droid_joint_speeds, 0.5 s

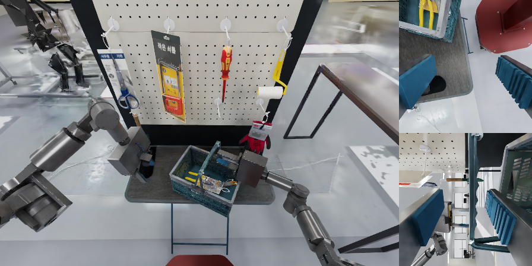R joints 123 -92 -71 -35 85 72 -24, 479 -87 265, 48 88 0, -1 0 -100, 45. L joints -134 -85 135 -84 -46 103 52, 421 198 258, -4 -23 -97, -98 22 -1, 67. Torso joints 247. Base. Camera 58 0 827, 71 0 -71, 0 -100 0

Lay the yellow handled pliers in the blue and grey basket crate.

[-0.06, 0.02, -0.01, -0.19, -0.01, 0.04, 0.14, 0.39, 0.00, 0.00, 0.00, 0.00, 0.00, 0.00, 0.00, 0.10, 0.000, 0.000, 0.000, 0.000]
